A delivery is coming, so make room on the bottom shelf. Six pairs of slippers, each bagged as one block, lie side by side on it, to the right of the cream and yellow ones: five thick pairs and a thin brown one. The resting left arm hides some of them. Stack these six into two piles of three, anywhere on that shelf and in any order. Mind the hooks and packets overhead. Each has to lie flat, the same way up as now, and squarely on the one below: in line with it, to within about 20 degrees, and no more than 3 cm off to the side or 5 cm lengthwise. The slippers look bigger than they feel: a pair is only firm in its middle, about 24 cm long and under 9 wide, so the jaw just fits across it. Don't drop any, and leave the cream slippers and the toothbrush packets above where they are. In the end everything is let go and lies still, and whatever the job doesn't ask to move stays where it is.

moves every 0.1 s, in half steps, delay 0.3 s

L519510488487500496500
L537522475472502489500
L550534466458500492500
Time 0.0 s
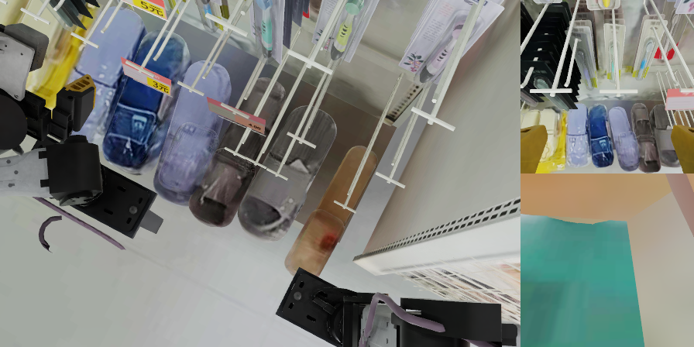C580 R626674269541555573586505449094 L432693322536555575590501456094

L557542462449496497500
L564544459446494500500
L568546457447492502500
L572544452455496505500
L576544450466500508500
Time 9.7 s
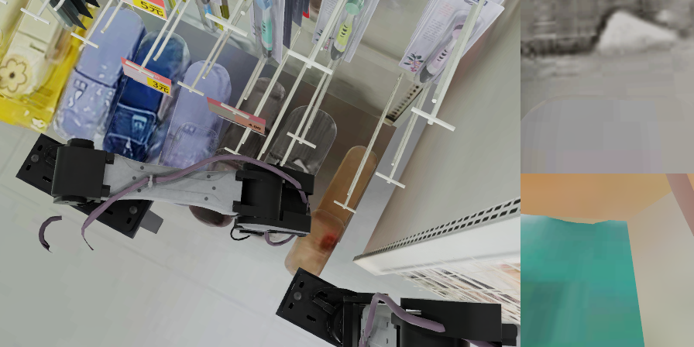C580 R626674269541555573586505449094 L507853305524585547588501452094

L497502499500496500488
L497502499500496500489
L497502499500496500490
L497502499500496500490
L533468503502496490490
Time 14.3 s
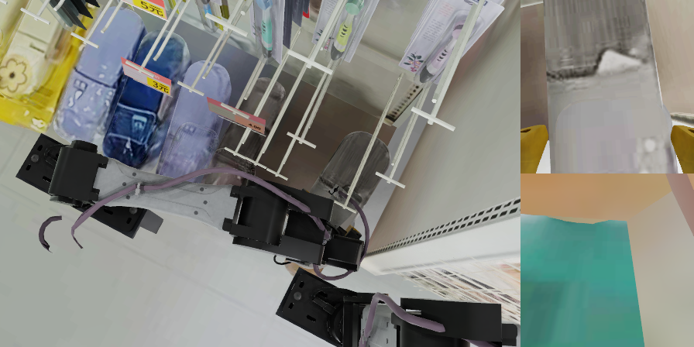C580 R626674269541555573586505449094 L533830289532584543579502439093

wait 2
L521476498493498486500
L543450496489496470500
L502452513492494475500
L467454528494492483500
L455460534497490490500
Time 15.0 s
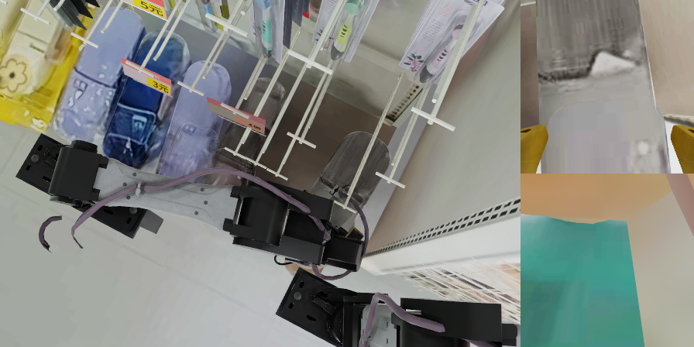C580 R626674269541555573586505449094 L535830289537583542579496439093

L443474533499490498500
L440482528501492502500
L439486526502492504500
L458484523501492502500
L455484527502490495500
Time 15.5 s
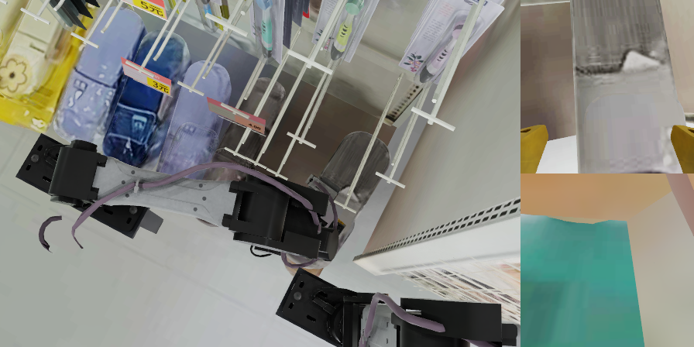C580 R626674269541555573586505449094 L524827293541581541580490440093

L446486532504490489500
L444492531505490493500
L422502537506490504500
L406504541506490508500
L398500542506490508500
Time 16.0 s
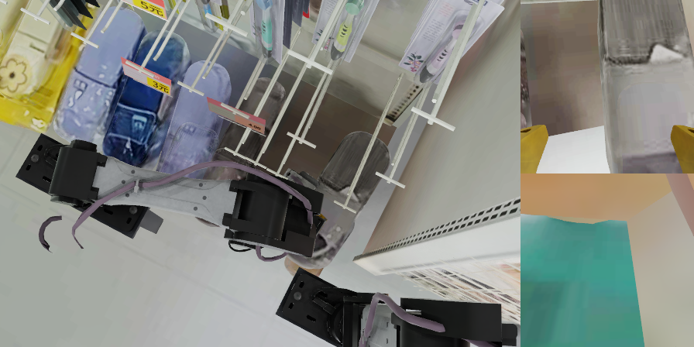C580 R626674269541555573586505449094 L515826295544580541580486441093

L419500534505492506500
L420500532505494509500
L416500533503494510500
L402502536503496514500
L414504530502496517500
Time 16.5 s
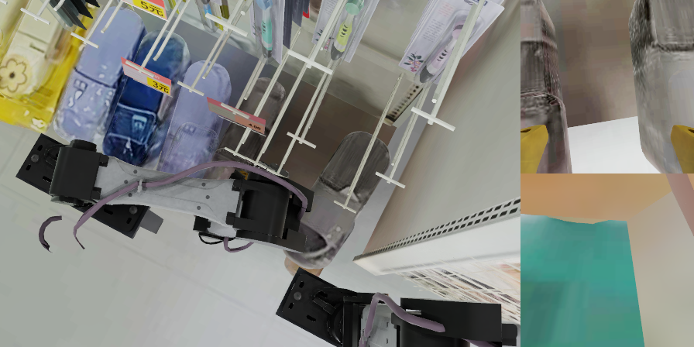C580 R626674269541555573586505449094 L501827300542580543581488443093

L416504529498498519500
L420500527494498519500
L403502534492498524500
L413504524492502524500
L418504524491498522500
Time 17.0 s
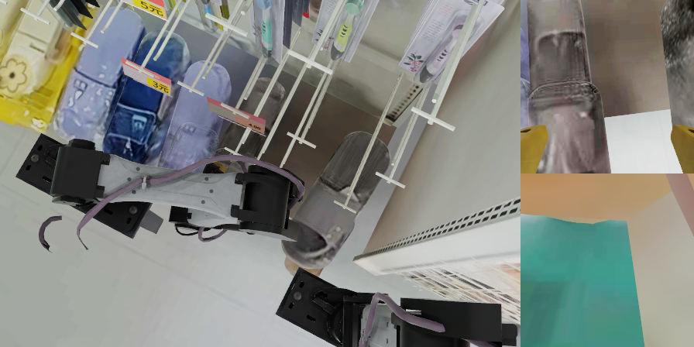C580 R626674269541555573586505449094 L488827305537582544584491446093

L419504525488496522500
L411504532487492522500
L407512534485490523500
L411518532483488520500
L438512515485496514500
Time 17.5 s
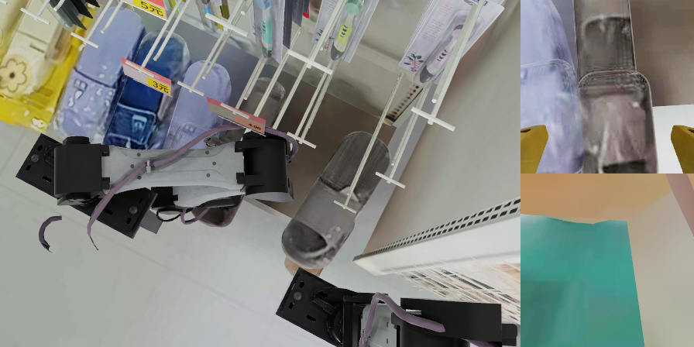C580 R626674269541555573586505449094 L473828313525587542588498452093

L451520509486498512500
L461526511488496506500
L468524512488496504500
L473524509489496501500
L484524508488496499500
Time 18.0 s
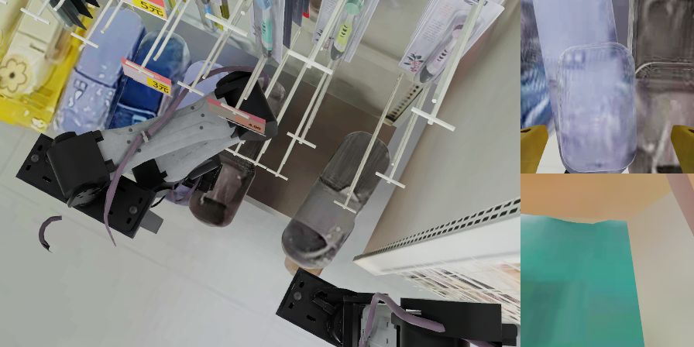C580 R626674269541555573586505449094 L458832319512592537593503462093

L484524508489494501500
L488518504491496500500
L496516504
L499516503496498497500
L499514503
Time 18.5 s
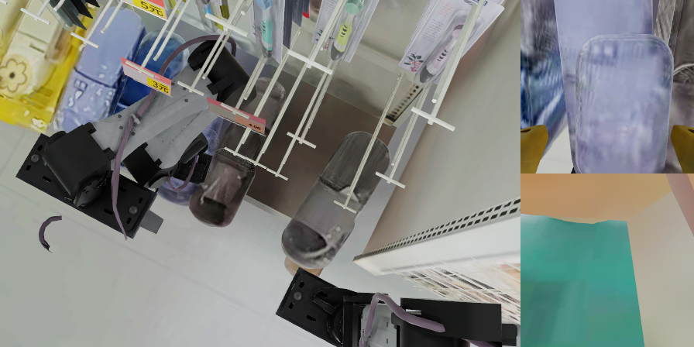C580 R626674269541555573586505449094 L453838322508594533595503470093

L499514503497498499500
L500514504499496498500
L500514504
L496510502
L496504500
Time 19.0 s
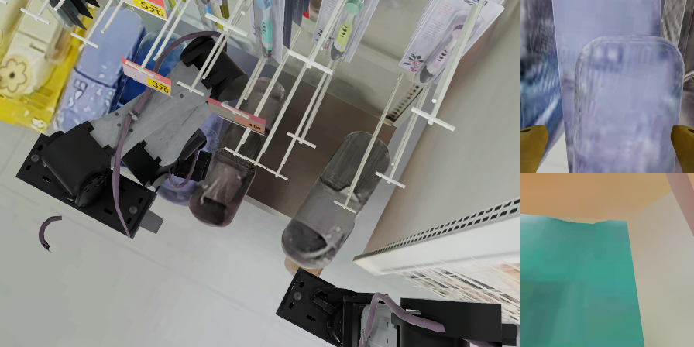C580 R626674269541555573586505449094 L453841324509594533596501471093

hold
L496500497
L496500497
hold
hold
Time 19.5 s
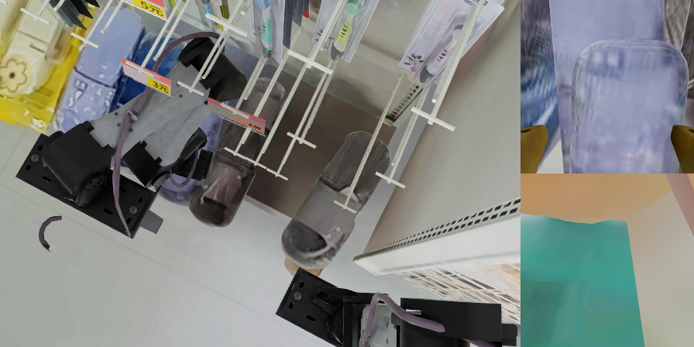C580 R626674269541555573586505449094 L453843324509594533596501472093

hold
hold
L501502497500496500500
L501508493500492500500
L504514494500492500500
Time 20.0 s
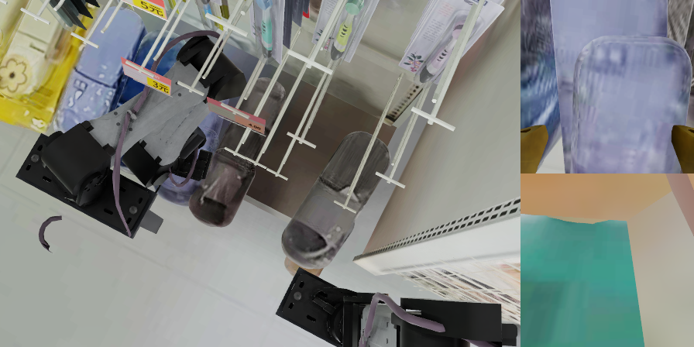C580 R626674269541555573586505449094 L453843324509594532596501472093

L505516497502494499500
L503518501
L498518501
L498520501
L496522500
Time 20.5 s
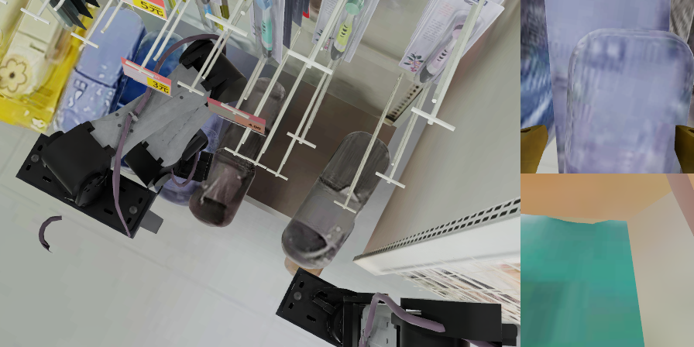C580 R626674269541555573586505449094 L453845323508595531597500474093

L496524502
L496524502
L496526502
L497526504
L499526503
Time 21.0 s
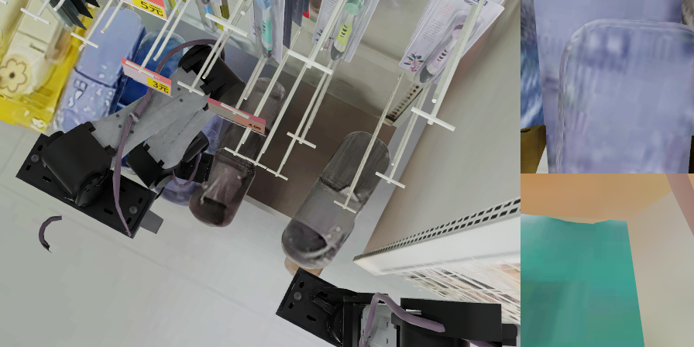C580 R626674269541555573586505449094 L453849323508595531597500474093

L501526506
L500520504504498503475
L499514503504498503475
L494508505504498504487
L491508505504498504490
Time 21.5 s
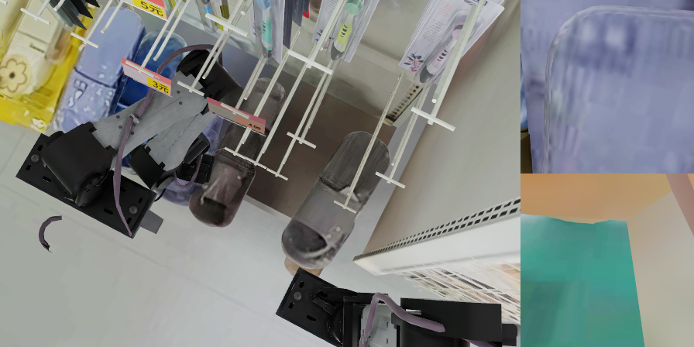C580 R626674269541555573586505449094 L454854323509595531597499475088

L493508504504498504491
L493508504504498504491
L492506502504498504492
L514478529515500499490
L538450557526502494490
L533440557528508497490
L527436554528514502490
